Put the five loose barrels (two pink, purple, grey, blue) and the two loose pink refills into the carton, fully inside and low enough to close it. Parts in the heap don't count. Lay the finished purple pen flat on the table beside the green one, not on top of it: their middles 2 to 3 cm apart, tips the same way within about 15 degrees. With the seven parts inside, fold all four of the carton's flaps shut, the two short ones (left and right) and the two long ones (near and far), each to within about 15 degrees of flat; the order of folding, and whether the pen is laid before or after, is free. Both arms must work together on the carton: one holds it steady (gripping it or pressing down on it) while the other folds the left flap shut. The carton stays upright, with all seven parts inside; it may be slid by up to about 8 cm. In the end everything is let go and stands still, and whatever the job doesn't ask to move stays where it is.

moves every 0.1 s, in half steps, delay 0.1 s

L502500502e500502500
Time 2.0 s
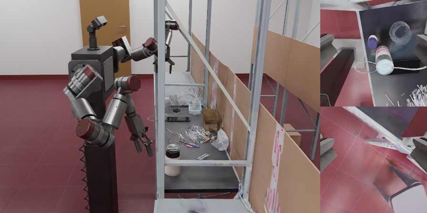C519 R485677583529596496555480419082e444633541 L505642822498600502599502490083e499590770

R502498504 L510500501502498496500e500506500
R502498504 L523502506503498492500e500514500
L533504509507498489500e502520500
L541504512509496485500e500526500
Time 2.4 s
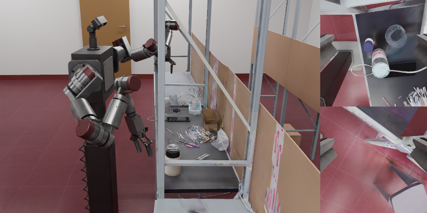C519 R485677582529596496555480419082e444633541 L509642824503600506600497492083e499592771

L550504513508496483500e502532502
L556502513510498481500e502538504
L561500512512500479500e500542504
L569498507512502479500e498546504
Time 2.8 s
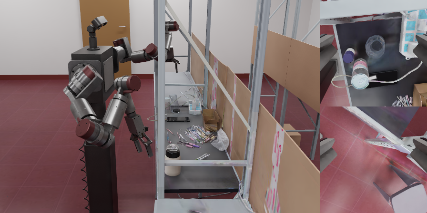C519 R485678583529596496555480419082e444633541 L521642827517598514598483494083e499600772

L572496501512506479500e496550504
L574494493512508477500e494552505
L575492483512510477500e491556507
L571494471512516479500e489558507
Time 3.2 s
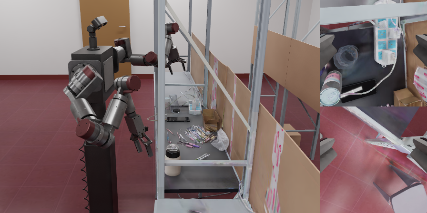C519 R485677583529596496555480419082e444633541 L536641827533592520594469489083e499609773

L568498457510520481500e487560507
L560504440509522485500e483558508
L551510427509524489500e481558508
L542520413507530491500e477558508
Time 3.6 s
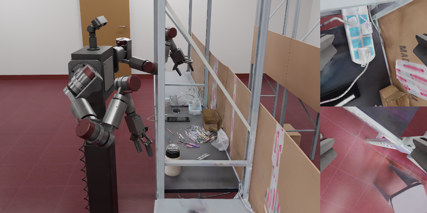C519 R485677583529596496555479419082e444633541 L551640815550584521586456472083e495623775

L529532403506532495500e475556509
L513542392504532502500e473554509
L497554386505534506500e471552509
L479564388503534510500e469550509
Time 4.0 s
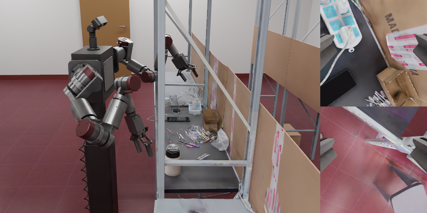C519 R485677583529596496555479419082e444633541 L556648793554583511576456452083e490634777

L463574391503532514500e467546509
L449578392504532516500e465544508
L434580402504530518500e467540507
L425582411504530520500e467536507
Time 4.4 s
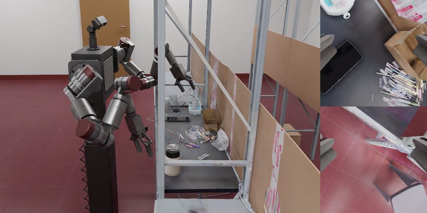C519 R485677583529596496555479419082e444633541 L546664770546589501568465435083e483643779

L418580424504528522500e469532507
L415574434504524522500e470528505
L416566446504520520500e472524505
L419558456504518520500e474520505
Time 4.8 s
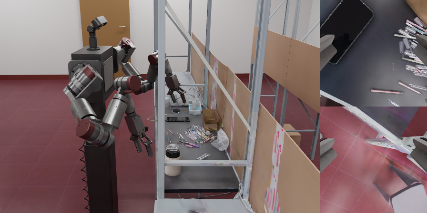C519 R485677583529596496555479419082e444633541 L529679756532595497560477424083e477649780

L428548467504516518500e478516502
L441536476503512514500e482512502
L456526484503508510500e488510501
L475514490502506504500e492506501
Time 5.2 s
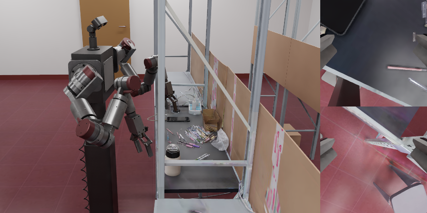C519 R485677583529596496555479419082e444633541 L517687750522597496555484418083e473652781

L490504497e496502500
hold
hold
hold
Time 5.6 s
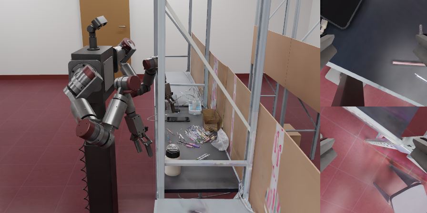C519 R485677583529596496555479419082e444633541 L515688750522598497554485417083e473652781

hold
L503498492500504500500e504496500
L512492477502518496500e512492501
L520486460503536492500e522486504
L527484443505552489500e531478507
L525484429507564487500e539472508
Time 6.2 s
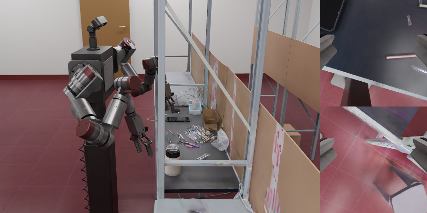C519 R485677583529596496555479419082e444633541 L518686741524597493530485406083e477649782

L519486424509570487500e543466512
L513492424513576489500e550458513
L505502433515578490500e550454513
L496512444516578494500e548450515
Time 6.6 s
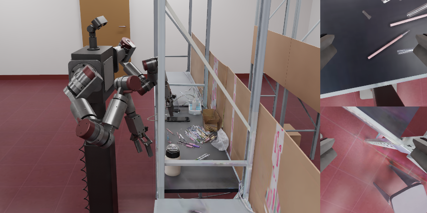C519 R485677583529596496555479419082e444633541 L520685725526596486472494404083e486642784

L492522457518574498500e548446515
L487528471516566502500e544444514
L490528485515556505500e538446516
L495528494511548507500e534448515
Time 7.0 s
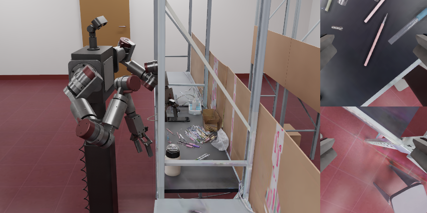C519 R485677583529596496555479419082e444633541 L517691718518597486431502428083e493633787

L498524500509540507500e528454515
L500520504507530507500e523458514
L504514504503522506500e519464512
L505508506501516506500e513476511
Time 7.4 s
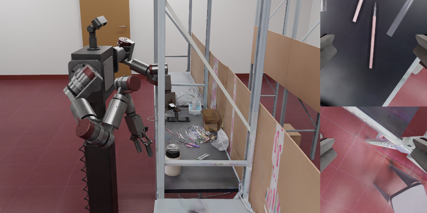C519 R485677583529596496555479419082e444633541 L516697717508599487412501452083e499623790

L507504505500508502500e507486505
Le502494502
hold
hold
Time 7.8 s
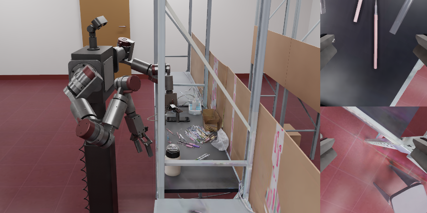C519 R485677583529596496555479419082e444633541 L517697718507599487410500456083e501621791

hold
hold
L497508506500500500460
L493518511500500500460
L491524515500500502460
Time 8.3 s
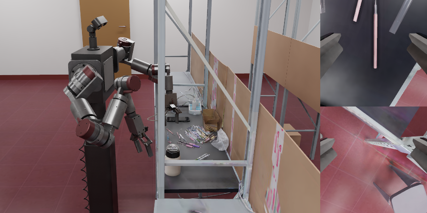C519 R485677583529596496555479419082e444633541 L516699719507599487410500456053e501622792

L489524515500500502467
L489524515500500500482
L493516511502500500493
L499508506
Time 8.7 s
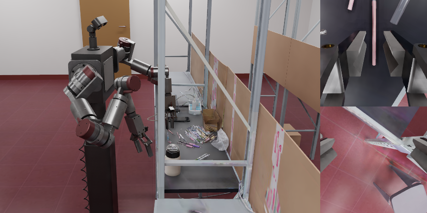C519 R485677583529596496555479419082e444633541 L514703722506599487410500456021e500625795

hold
hold
hold
L500510500
L500518500
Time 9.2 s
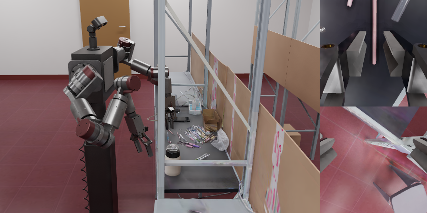C519 R485677583529596496555479419082e444633541 L515704722506599488410500455021e500625795

L498516500
L498512500
L500510500
L500506500500500500480
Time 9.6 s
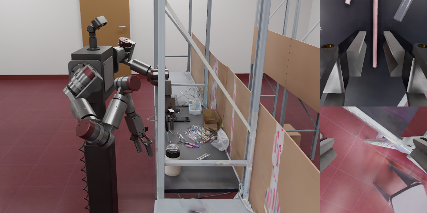C519 R485677583529596496555479419082e444633541 L515706722506599488411500455021e500626795

L500502500500500500480
L500500500500500500491
hold
hold
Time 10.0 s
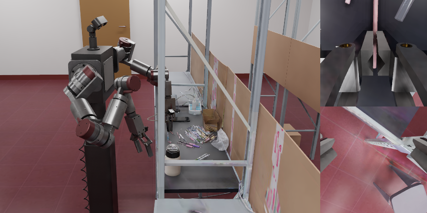C519 R485677583529596496555479419082e444633541 L515707722506599488411500455003e500626795

hold
L500488500
L500476500
L500470500
L500470500
L502470500
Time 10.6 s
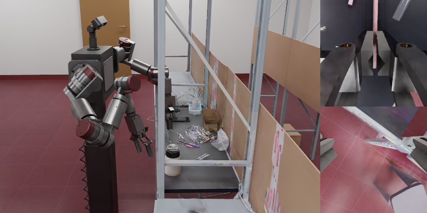C519 R485677583529596496555479419082e444633541 L515702722506599488410500455003e500624795

L502474500
L502486498
L500496498
hold
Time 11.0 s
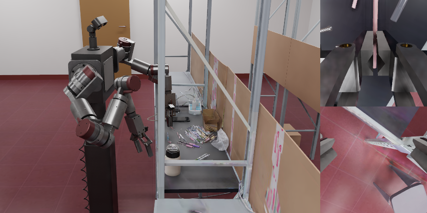C519 R485677583529596496555479419082e444633541 L515699722506599488410500455003e501623795

hold
L506498499498502500497e500500504
L520490498498504498497e503498506
L536484498496504496497e504494504
L556476496493506495497e505492508
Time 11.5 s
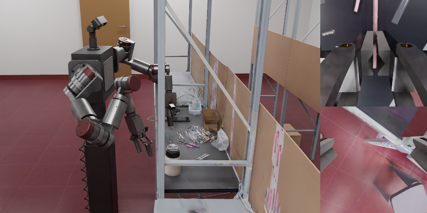C519 R485677583529596496555479419082e444633541 L517697722507599486409500458003e501622795

L572470499493510493497e507488507
L583462502493512491497e509484509
L591458509493512491497e509484511
L598454514493512489497e509484513
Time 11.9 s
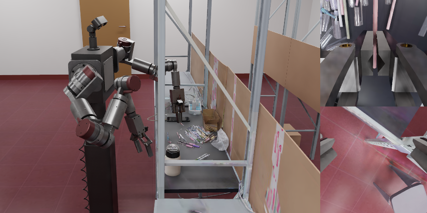C519 R485677583529596496555479419082e444633541 L535690723511597480405504468003e503619797

L598454520493512489497e509482513
L597454527493514489497e510482515
L592456531493514489497e510484515
L586460536493514489497e508484515
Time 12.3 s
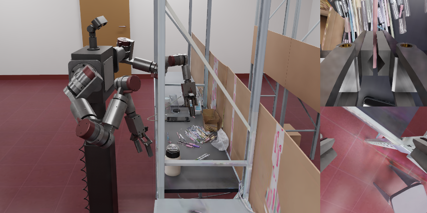C519 R485677583529596496555479419082e444633541 L555680728517595474403512479003e505616800

L580462538495514488497e508484515
L570468539497514490497e507484511
L560474536495512492497e505486512
L548478533495510492497e505490512
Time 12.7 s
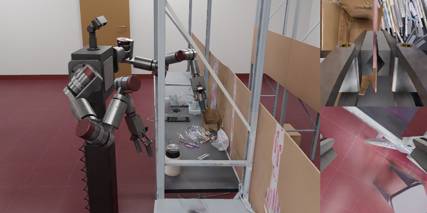C519 R485677583529596496555479419082e444633541 L570674736521593468402519491003e506613802

L539482530497508494497e503492510
L528488521500504496497e503492506
L515492511500502496497e502496504
L504496504e500500504
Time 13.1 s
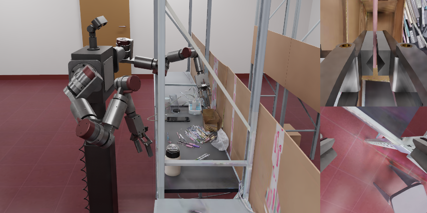C519 R485677583529596496555479419082e444633541 L577671741523591467403522495003e507611803

L500500502
hold
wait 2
L508542495e495516492
L518622494e486548483
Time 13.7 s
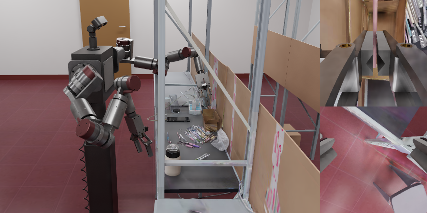C519 R485677583529596496555479419082e444633541 L578674741524591466403523494003e506613803

L512642501e482556484
L498580504e489530491
L496522502
hold
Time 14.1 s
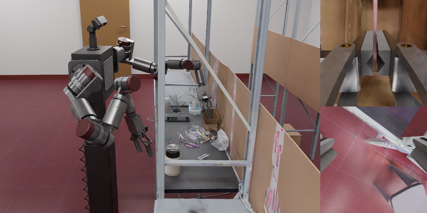C519 R485677583529596496555479419082e444633541 L579692741523591467403522494003e504620802

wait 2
L500512500
L502524500
L502528500
L502528498
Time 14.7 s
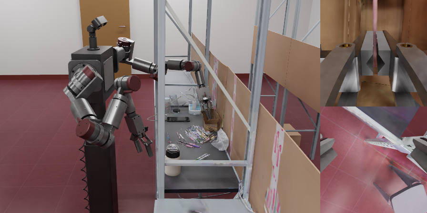C519 R485677583529596496555479419082e444633541 L580695741523591466403523494003e504620801

L500528498
L500514498500500502514
L500504500500500502507
L500496498
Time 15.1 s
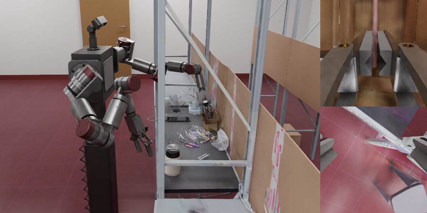C519 R485677583529596496555479419082e444633541 L580700742523592467403522494012e503621799

hold
L500488500
L498476500
L498472500
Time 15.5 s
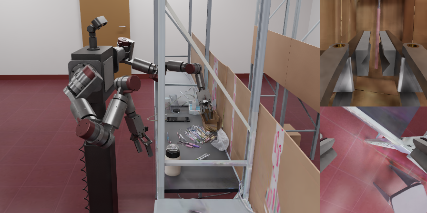C519 R485677583529596496555479419082e444633541 L579697740522592467403522495010e504620799

L498472500
L498470500
L500476502
L494478503500500498505
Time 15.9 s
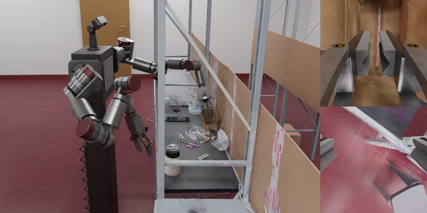C519 R485677583529596496555479419082e444633541 L579692740522592467403522495010e504619801

L488476501500500498505
L486476501
L486478503
L488476501
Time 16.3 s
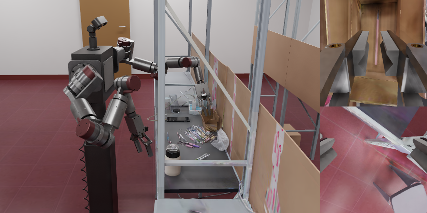C519 R485677583529596496555479419082e444633541 L576686740523591466403523495014e505619804

L488476501
L488480501
L488480503500500500506
L488476501500500500506
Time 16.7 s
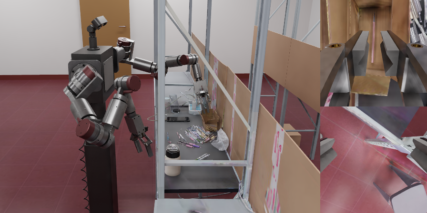C519 R485677583529596496555479419082e444633541 L573682740523591466403523495016e505619806

L488474501
L486476501
L486476501
L486474501
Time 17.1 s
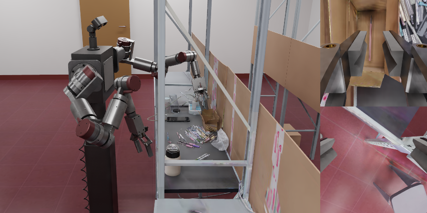C519 R485677583529596496555479419082e444633541 L571677740523591466403523495019e505619808

L490478501
L496490502
hold
hold
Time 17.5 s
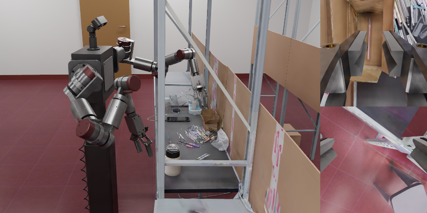C519 R485677583529596496555479419082e444633541 L569674740523591466403523495019e506618808

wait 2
L480512478501500506500e498496484
L430546426506498518500e494492444
L376580382515496527500e484490401
L340590367521494528500e472486376
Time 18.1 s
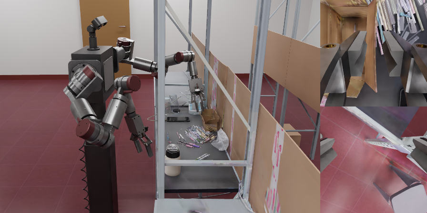C519 R485677583529596496555479419082e444633541 L560681731515594470401514493019e504617801

L333584378522492524500e459486373
L360564409519492514500e455488394
L414536448513494505500e467494435
L466514477e485496471
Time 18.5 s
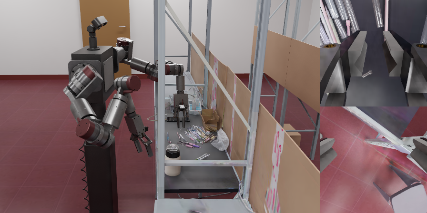C519 R485677583529596496555479419082e444633541 L528697709502599485401500486019e498614779

L493502495
hold
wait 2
L501510506
L499520514
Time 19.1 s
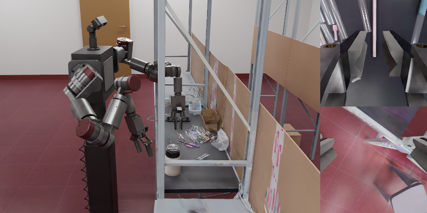C519 R485677583529596496555479419082e444633541 L527698708503599486401501486019e497615777

L498524518
L498526518
L497522514
L499522508
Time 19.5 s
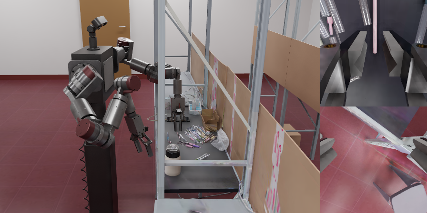C519 R485677583529596496555479419082e444633541 L527702711503599486401501486019e497618780

L498522504
L498516502
L500512500e502492500
L500510500e502490500
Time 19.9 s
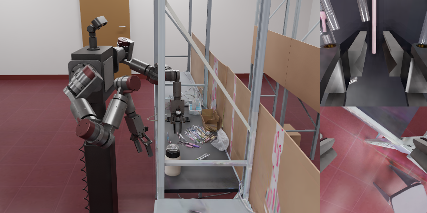C519 R485677583529596496555479419082e444633541 L526707712502599486401500486019e497619782

L502504502500498500481
L500500500500500500481
L500500500500500500492
hold
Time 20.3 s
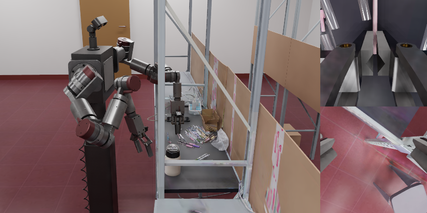C519 R485677583529596496555479419082e444633541 L527707712503599486401501485003e498618782

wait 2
L500488500
L500476500
L500470500
L502470500
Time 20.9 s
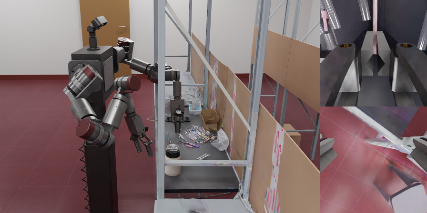C519 R485677583529596496555479419082e444633541 L527703712503599486401501485003e498617782

L502470500
L502474498
L500486498
L500496500
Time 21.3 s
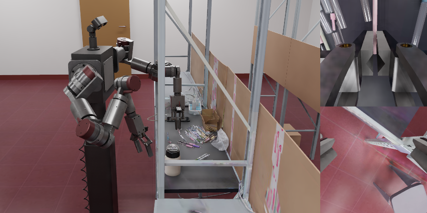C519 R485677583529596496555479419082e444633541 L527699712503599486401501485004e499615782

hold
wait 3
L514492503e502498502
L550474513495504494497e507494511
L593450531493506487497e517490530
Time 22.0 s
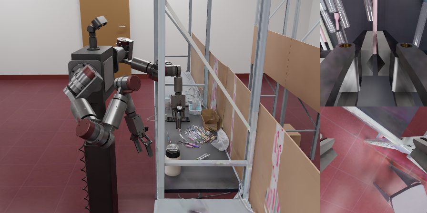C519 R485677583529596496555479419082e444633541 L531696713504599484401502487004e500613784

L626434554492504483497e522484540
L642424574492504483497e523482546
L642422593492504483497e521482550
L626428600494504482497e519484550
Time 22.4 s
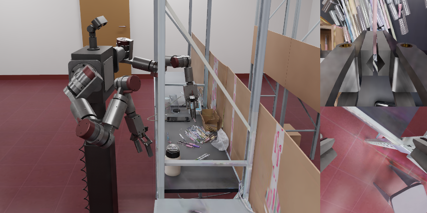C519 R485677583529596496555479419082e444633541 L559681727516596478401514493004e504611792

L604440598496502484497e514486545
L574456581499500490497e512488535
L544474554499500494497e506490520
L518488520e503498508
